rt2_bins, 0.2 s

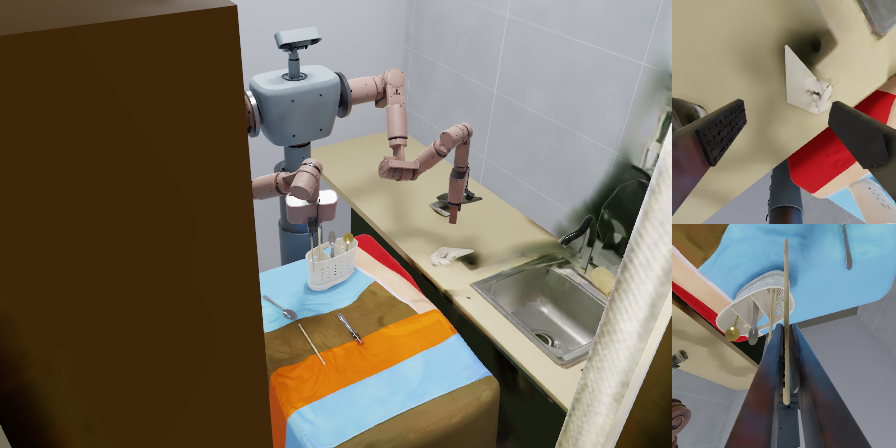R 408 -146 250, -35 14 -92, -35 -94 -1, 4. L 432 419 155, 3 0 -100, 68 -73 2, 82. Camera 1804 -805 1334, -73 39 -56, 47 88 0

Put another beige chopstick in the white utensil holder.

0 100 146 144 139 164 127 255 128 128 128 128 128 128 1
